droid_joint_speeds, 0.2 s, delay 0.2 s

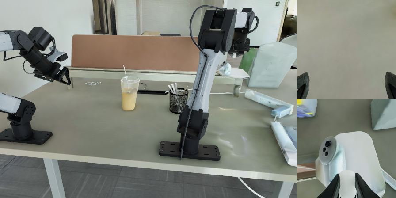R joints -29 113 111 -43 -15 -16, 491 -528 240, 72 -10 -69, -13 -99 1, 19. L joints -18 40 43 -56 0 0, 198 248 168, 58 -18 -79, -30 -96 0, 98. Camera -596 -260 454, 91 14 -40, 15 -99 0

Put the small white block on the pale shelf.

[0.02, 0.49, 0.42, 0.08, 0.13, 0.12, 0.84, 0.00, 0.00, 0.00, 0.00, 0.00, 0.00, 0.00]
